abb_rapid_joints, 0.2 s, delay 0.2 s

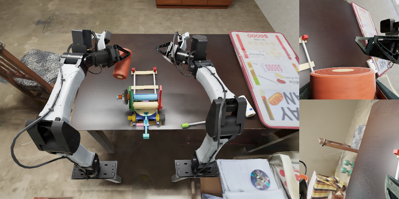R joints 5 103 87 -4 -50 42, 489 -81 309, 53 82 -22, 34 -44 -83, 85. L joints -5 93 96 -39 45 -25, 421 96 347, 51 -75 -42, -31 -62 72, 61. Camera -98 -2 843, 51 -2 -86, -2 -100 2
T_ROB_R: MoveAbsJ [4.9,103.0,86.9,-4.2,-50.3,42.2], vmax, fine, tool0;
T_ROB_R: g_MoveTo 85.1;
T_ROB_L: MoveAbsJ [-4.8,93.3,96.3,-39.2,44.7,-25.4], vmax, fine, tool0;
T_ROB_L: g_MoveTo 61.4;

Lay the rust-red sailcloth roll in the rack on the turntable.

T_ROB_R: MoveAbsJ [-6.1,85.0,73.8,-29.9,-46.4,-4.4], vmax, fine, tool0;
T_ROB_R: g_MoveTo 86.1;
T_ROB_L: MoveAbsJ [-12.0,82.0,99.0,-73.3,35.9,19.4], vmax, fine, tool0;
T_ROB_L: g_MoveTo 20.2;
